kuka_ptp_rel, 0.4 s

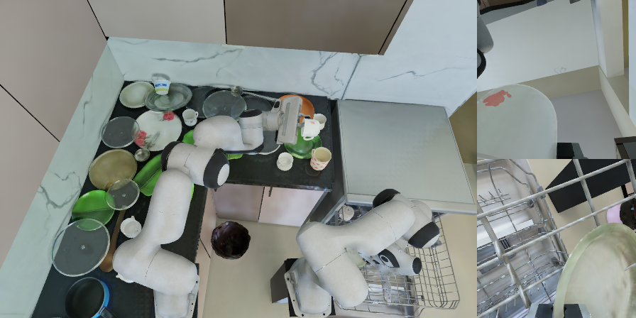R joints -61 84 -13 -96 70 143 124, 95 -643 -303, 23 36 -90, 49 76 43, 7. L joints -21 53 -12 -79 -106 83 19, 540 -274 317, -33 -83 45, 93 -20 32, 6. Camera -132 10 1250, 48 -1 -88, -3 -100 -1

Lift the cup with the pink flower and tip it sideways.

R: PTP_REL {A1 -0.10, A2 -0.07, A3 0.14, A4 -0.10, A5 0.00, A6 0.13, A7 -0.21}
R: GRIP(30.1)
L: PTP_REL {A1 0.04, A2 0.08, A3 -0.06, A4 0.14, A5 0.03, A6 0.02, A7 -0.06}
L: GRIP(0.0)
